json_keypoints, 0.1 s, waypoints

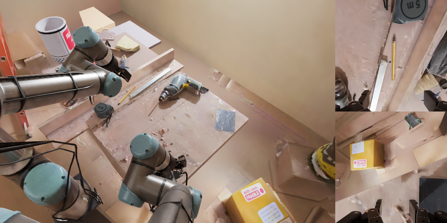R 363 34 30, 32 -13 -94, -86 38 -34, 48. L 459 503 167, 37 15 -92, -29 96 3, 87. Camera 122 -180 852, 41 44 -79, 73 -68 0
{"right": {"points": [325.3, 50.0, 143.1, 392.5, 20.9, 42.1, 333.8, 47.1, 18.6]}, "left": {"points": [413.7, 485.8, 276.7, 442.9, 554.6, 168.7, 474.2, 452.3, 165.0]}}

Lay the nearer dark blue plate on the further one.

{"right": {"points": [324.4, 48.6, 135.2, 391.3, 19.7, 33.9, 332.3, 45.3, 10.8]}, "left": {"points": [414.4, 484.2, 278.4, 444.2, 553.4, 170.6, 475.9, 450.7, 167.1]}}
